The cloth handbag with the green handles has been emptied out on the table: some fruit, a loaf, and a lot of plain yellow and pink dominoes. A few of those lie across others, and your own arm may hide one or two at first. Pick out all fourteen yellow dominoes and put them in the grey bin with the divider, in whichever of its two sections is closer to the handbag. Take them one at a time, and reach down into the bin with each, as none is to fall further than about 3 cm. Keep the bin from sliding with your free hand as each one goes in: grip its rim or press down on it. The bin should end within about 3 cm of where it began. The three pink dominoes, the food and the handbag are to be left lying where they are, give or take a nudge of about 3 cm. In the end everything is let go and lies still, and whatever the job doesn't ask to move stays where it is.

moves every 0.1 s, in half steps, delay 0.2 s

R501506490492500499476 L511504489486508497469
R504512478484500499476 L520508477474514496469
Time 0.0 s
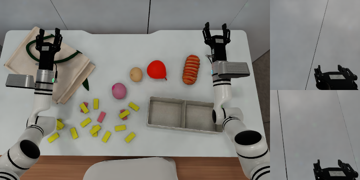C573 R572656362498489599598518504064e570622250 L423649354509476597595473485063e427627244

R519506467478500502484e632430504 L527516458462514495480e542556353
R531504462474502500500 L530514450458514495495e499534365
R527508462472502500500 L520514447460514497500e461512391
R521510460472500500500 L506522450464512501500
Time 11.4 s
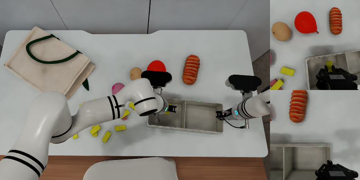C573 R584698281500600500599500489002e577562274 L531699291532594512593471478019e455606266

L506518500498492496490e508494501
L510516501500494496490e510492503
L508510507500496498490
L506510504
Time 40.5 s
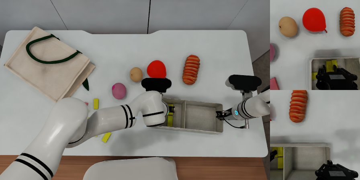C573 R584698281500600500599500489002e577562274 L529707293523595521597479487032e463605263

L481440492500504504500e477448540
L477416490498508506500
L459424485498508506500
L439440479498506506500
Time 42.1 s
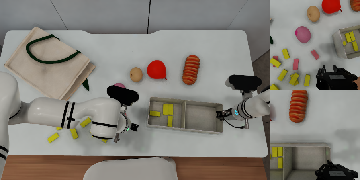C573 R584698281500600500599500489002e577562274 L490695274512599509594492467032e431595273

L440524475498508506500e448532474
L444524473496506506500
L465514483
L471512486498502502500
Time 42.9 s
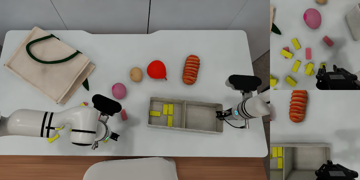C573 R584698281500600500599500489002e577562274 L472703266505600503590497457032e418600267

L485510489498506504500
L487508491496504502500e491516487
L487508491496504504500e491518485
L487510489496502504500
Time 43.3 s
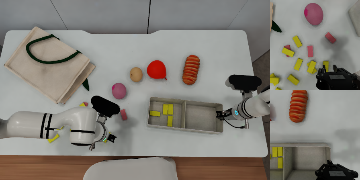C573 R584698281500600500599500489002e577562274 L469704265503600502588499453032e417602266

L495510490
L496512494498502502500
L498510494
L502504494e499510492
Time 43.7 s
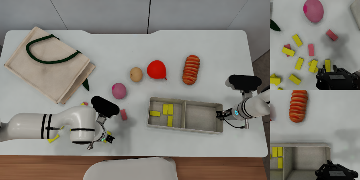C573 R584698281500600500599500489002e577562274 L467706265500600500588500452032e417604264

L502500496e497510492
hold
hold
hold
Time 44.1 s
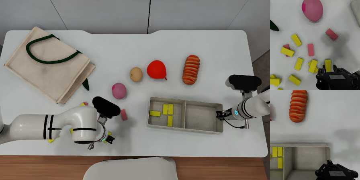C573 R584698281500600500599500489002e577562274 L467707264500600499587500451032e417606264

L500508498
L500512498
L500512500
L500512500
L500514500e497520484
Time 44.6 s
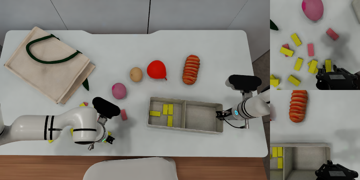C573 R584698281500600500599500489002e577562274 L467708264500600500587500451032e417607263

L500516498e497524482
L500510496
L500502498
L500500500
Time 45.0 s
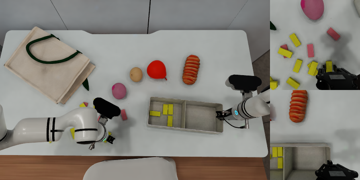C573 R584698281500600500599500489002e577562274 L467711264500600500587500451032e417609261

hold
L498500500502498500468
L498500500502498500468
L500500498500500500481
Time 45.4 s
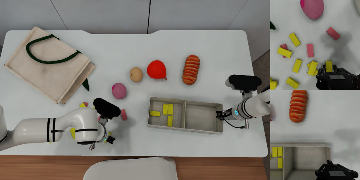C573 R584698281500600500599500489002e577562274 L467711264500600500587500452026e417610261

L500500500500500500482
L504482500500500500482
L508464503500500500482
L533448513500498498490
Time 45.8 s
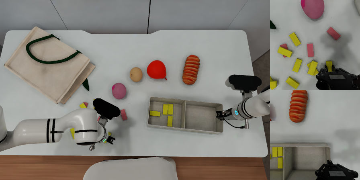C573 R584698281500600500599500489002e577562274 L467710264500600500588500452019e418610261

L551442520500496498490e531492518
L574438522500492494490e545496520
L585438519499488492490
L588438523499486490490
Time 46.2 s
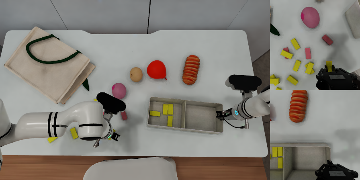C573 R584698281500600500599500489002e577562274 L475700267501600500589499454019e422607264

L590438523499486490490
L588438523501488490490
L590438525501488490490
L580448522499488492490
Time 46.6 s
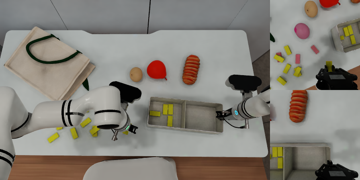C573 R584698281500600500599500489002e577562274 L495686272509600499593491465019e434603269

L571456522499488492490
L563466521499486492490
L560472523499486492490
L557504519499486490490
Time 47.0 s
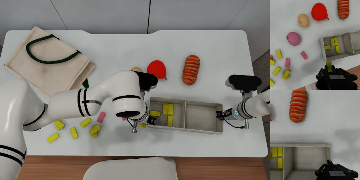C573 R584698281500600500599500489002e577562274 L508677276515599499595486474019e443600271

L553532514499486490490
L540552507499486492490
L532560503499486492490
L526566500498490494490
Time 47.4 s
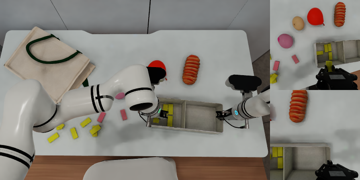C573 R584698281500600500599500489002e577562274 L518680280521598500596479483019e449601270

L522566500500494496490
L520562500e523510488
L516556497e527502492
L514528501
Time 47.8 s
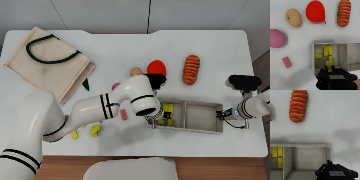C573 R584698281500600500599500489002e577562274 L523693281524597501596476489019e452607266

L512524499
L510530501
L506524498
L506518496e516490501
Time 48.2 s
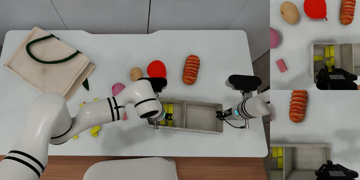C573 R584698281500600500599500489002e577562274 L526700281525597502596476489019e455607265

L506518498e518488503
L508512507
L506512504
L506514498
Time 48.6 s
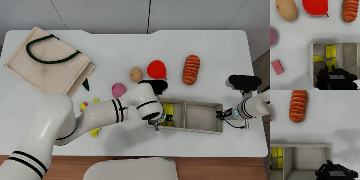C573 R584698281500600500599500489002e577562274 L527704281525597501596476489019e458607265

L504512498
L504512498e514492501
L506512498e516490501
L506504504
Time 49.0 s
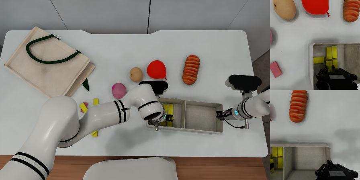C573 R584698281500600500599500489002e577562274 L527708280525597501596476489019e460607264

hold
hold
hold
hold
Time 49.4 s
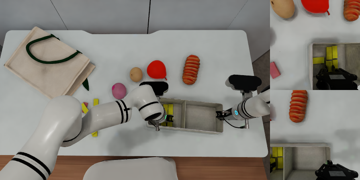C573 R584698281500600500599500489002e577562274 L528708281525597501596476489019e461606264

L500500502500500500514
L500500502500500500514
L500496500500500500512
L500496498
L494480502
L488464505500500502500e486466527
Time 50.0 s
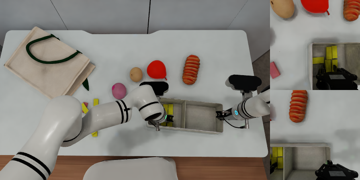C573 R584698281500600500599500489002e577562274 L528708280525597501596475489032e461605264

L477438508500498504500e477446538
L475414512502498504500
L452422520502498506500
L436436525502496506500
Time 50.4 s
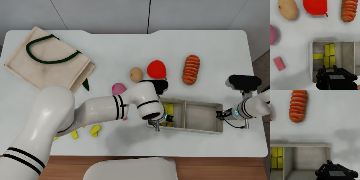C573 R584698281500600500599500489002e577562274 L525697279523597500597477490032e456598270

L426464528502494506500
L426484526502496504500
L424500524500496506500
L424506526500496506500
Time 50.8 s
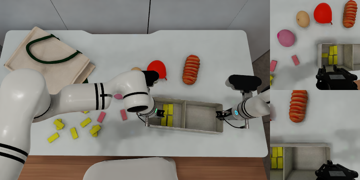C573 R584698281500600500599500489002e577562274 L514688282520598501598480492032e447592274

L426512522500494506500
L426516522500494506500
L428518522500496506500
L428518522500496506500e453516490
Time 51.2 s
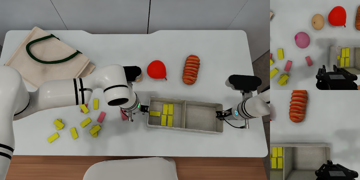C573 R584698281500600500599500489002e577562274 L500690287516599501599484494032e437591275

L430520521500496504500e455518488
L428522520500494504500
L426522520500494506500
L428522522500496506500
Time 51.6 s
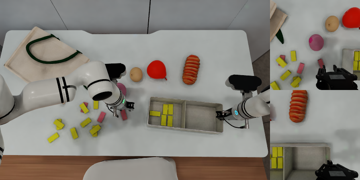C573 R584698281500600500599500489002e577562274 L486694291513599501599487496032e429593273

L428522520498496506500
L428522520498494506500
L432522519500494506500
L438520517500494506500
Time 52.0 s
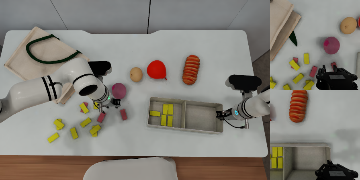C573 R584698281500600500599500489002e577562274 L473698295509600501600491498032e422594271

L461512511
L467510509e487510491
L467512509500498502500e489512491
L467510507500496504500
